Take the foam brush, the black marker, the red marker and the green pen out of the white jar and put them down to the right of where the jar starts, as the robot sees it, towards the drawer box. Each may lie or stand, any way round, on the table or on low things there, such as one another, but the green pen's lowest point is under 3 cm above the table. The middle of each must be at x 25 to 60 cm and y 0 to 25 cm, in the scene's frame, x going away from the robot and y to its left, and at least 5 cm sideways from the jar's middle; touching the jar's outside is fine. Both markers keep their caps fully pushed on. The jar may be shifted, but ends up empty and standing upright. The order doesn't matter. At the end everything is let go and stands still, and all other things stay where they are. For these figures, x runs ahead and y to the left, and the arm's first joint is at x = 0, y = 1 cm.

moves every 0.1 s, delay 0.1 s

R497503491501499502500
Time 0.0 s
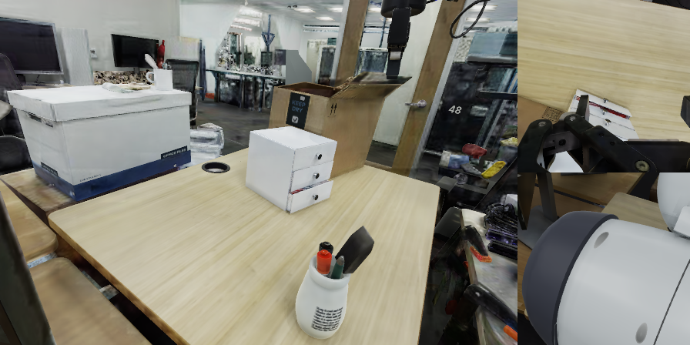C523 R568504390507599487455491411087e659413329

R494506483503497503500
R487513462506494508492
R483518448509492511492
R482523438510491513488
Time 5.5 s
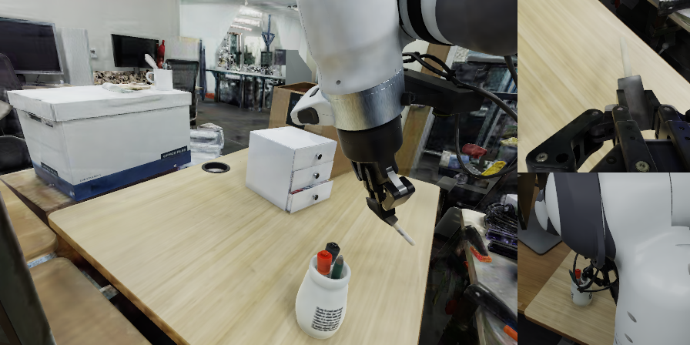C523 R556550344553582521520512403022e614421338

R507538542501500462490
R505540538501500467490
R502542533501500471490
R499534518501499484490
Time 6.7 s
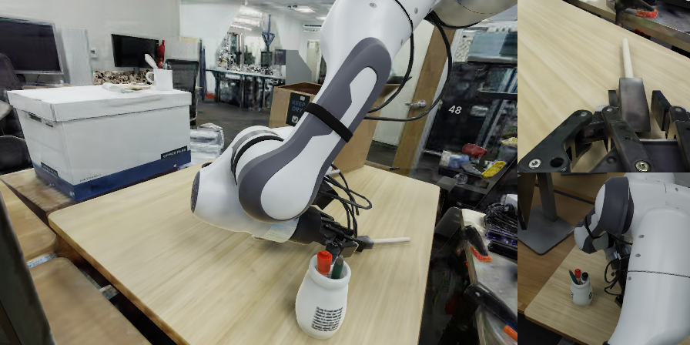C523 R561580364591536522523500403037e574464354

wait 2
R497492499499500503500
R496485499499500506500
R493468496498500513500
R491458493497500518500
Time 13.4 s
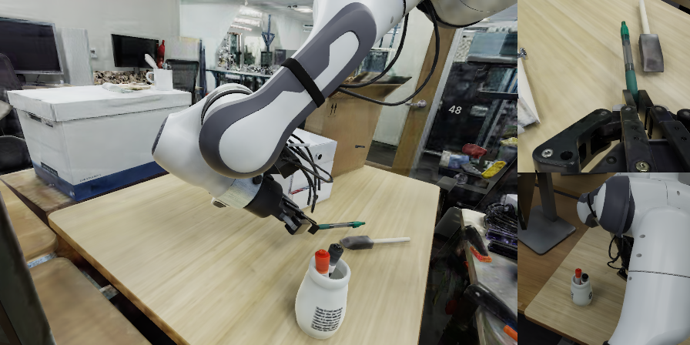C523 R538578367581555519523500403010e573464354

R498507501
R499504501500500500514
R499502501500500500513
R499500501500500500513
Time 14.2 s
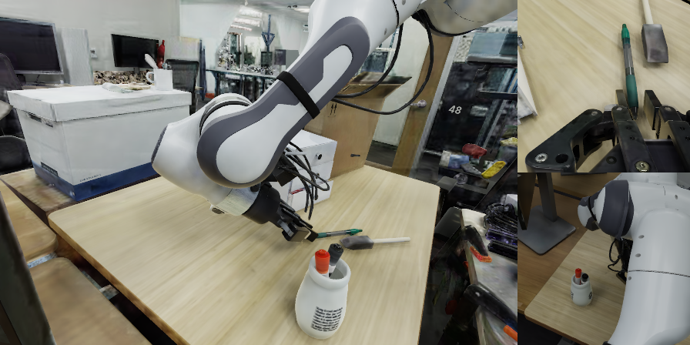C523 R538580368581555519523500403023e573466354

R496485499499500505500
R493466495496499513500
R492455491493498518500
R495456476486492523500
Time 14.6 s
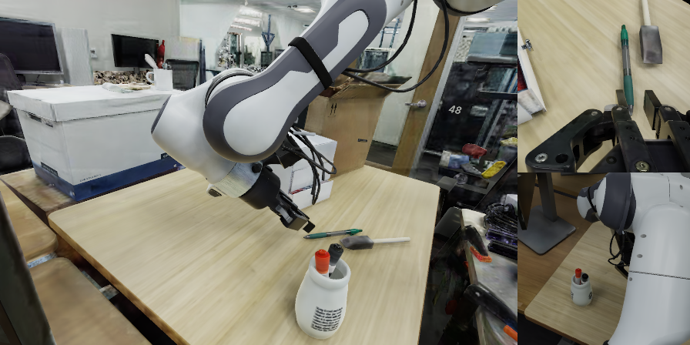C523 R534572366574565518524499403023e578455354

R497468463481486525500
R499480455480484526505
R500479457480485525505
R498478457479485524505
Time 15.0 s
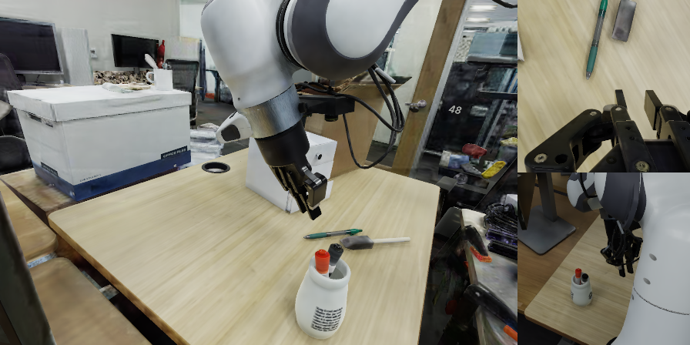C523 R530559353547588510543488410024e597431351

R498478456479484524500
R498478455479484525500
R498477456480484525500
R499479460482486522505
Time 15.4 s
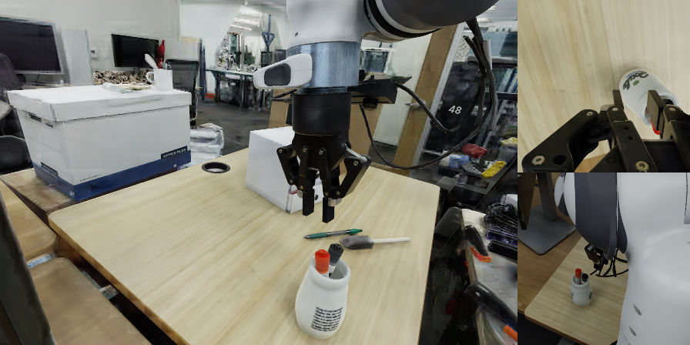C523 R528548332509598485571483432029e620417340

R498482464483488519505
R499489477488492513500
R499493487493495508500
R501498496498498503500
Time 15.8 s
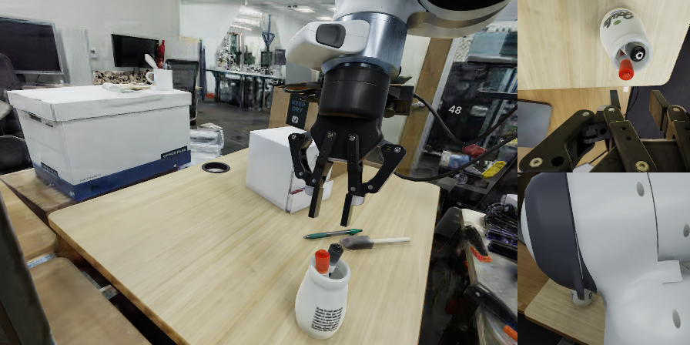C523 R526541319490593465584489447034e630414331

hold
R502501502
hold
hold
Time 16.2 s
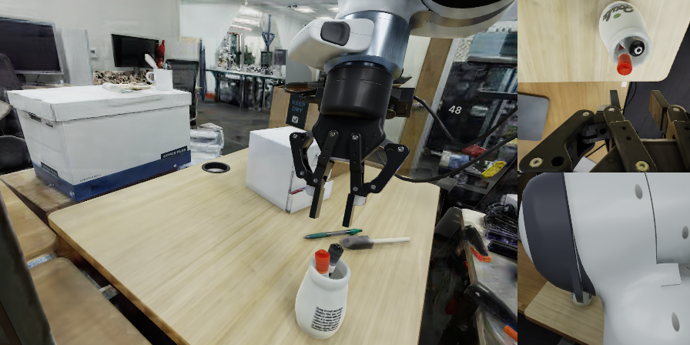C523 R526541318489592463585489448034e631414330

hold
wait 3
R504506503499500506500
R509512505499500511500
R517523509499501518500
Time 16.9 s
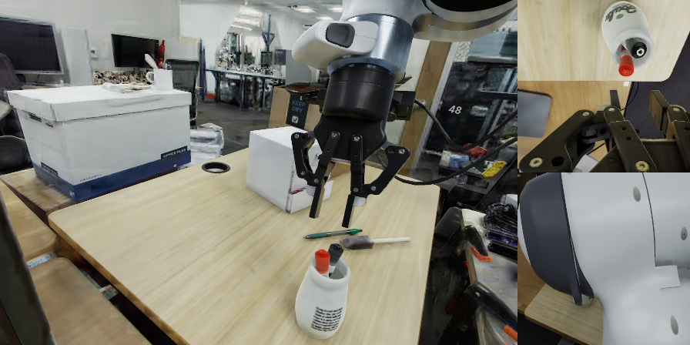C523 R527542319484592463585494448034e632414330

R518527508499500521500
R510527506499500515500
R501525502499500508500
R494517499
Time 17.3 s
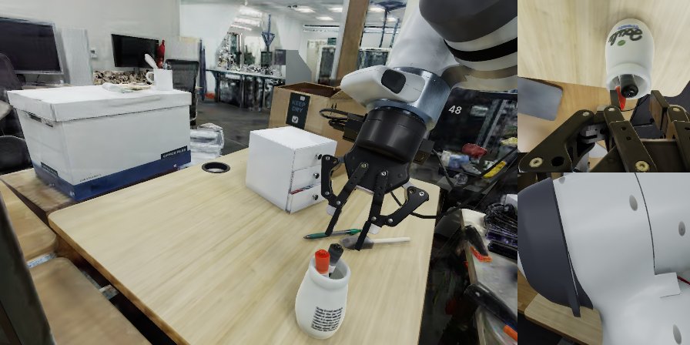C523 R533551322466586462585511448034e633414328

R494509498
R497501499500500500465
R499501499500500500465
R499501500500500500469
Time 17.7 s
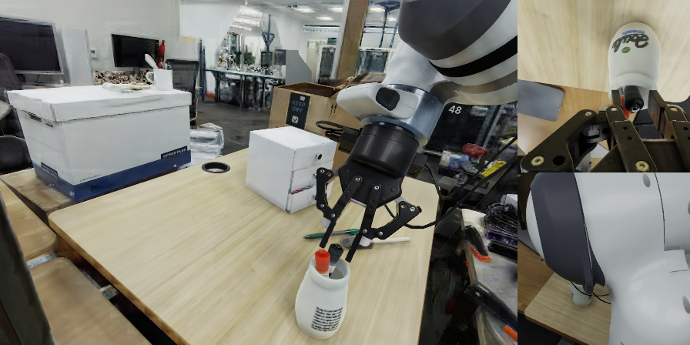C523 R532555322464585462584513448026e627415332

R499501500500500500478
R499501499500500500482
R499501499500500500482
R501493499500500500482
R503485499
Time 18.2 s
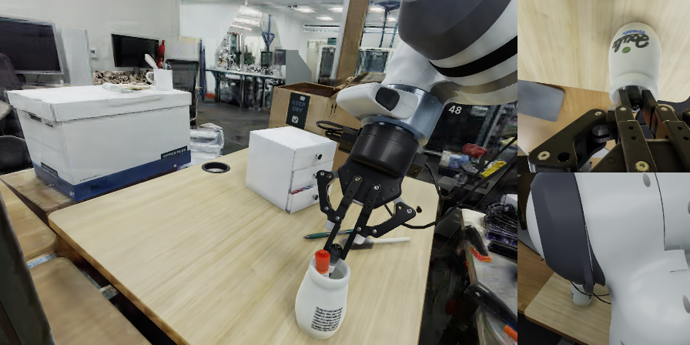C523 R532555322464585462584513448017e629414331

R508464499
R513450500
R517439502
R517438505
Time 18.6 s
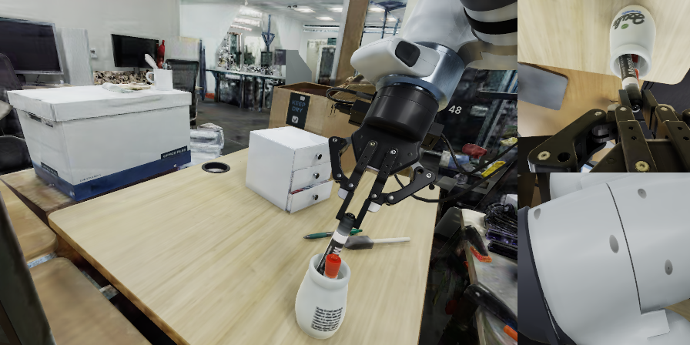C523 R534540322463585462584514448017e644414322

R516448510502503492490
R516459514504507486490
R511494518508512476490
R506521519511516471490
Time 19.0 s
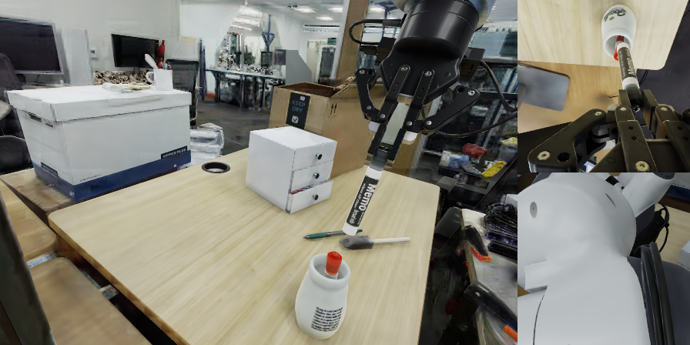C523 R540521326472591468581504441017e661417311

R502540520513517467490
R499535519512517468490
R501531521512517468490
R501531519512517470490
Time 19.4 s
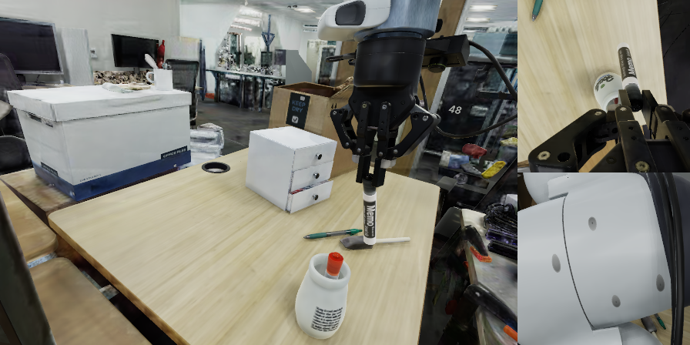C523 R543535333511598487560483422017e640415319

R499520513508510482490
R499517512507509483490
R504510509508507487490
R500522511509510479490
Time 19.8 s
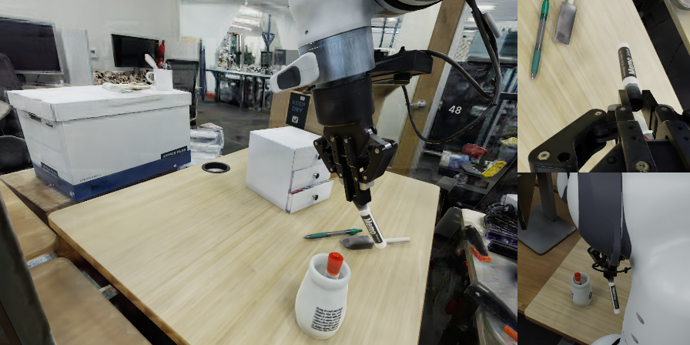C523 R543544338538592493540477411017e618419344

R502529520511516473490
R501535521513518467490
R496534522513518468490
R498525521513516469490
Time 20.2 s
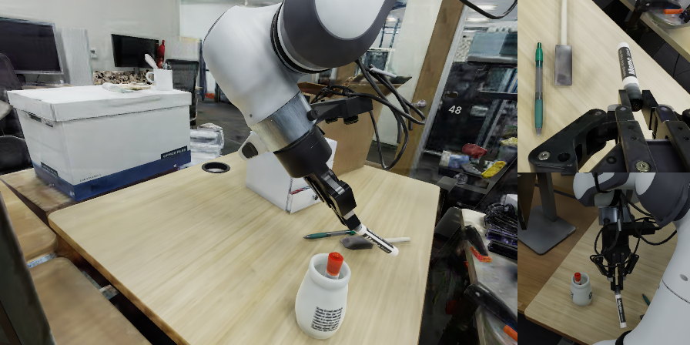C523 R545558344569572493510481402017e594440365

R498530518512515470490
R498540516511515472490
R498536512506510483490
R495525507503504493490
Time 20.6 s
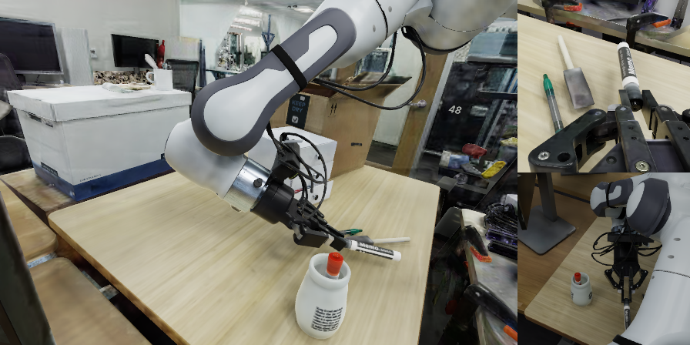C523 R546575351590540484484498401017e575471367

R496508502
R499504501
R500504502500500499514
R500500504500500500513
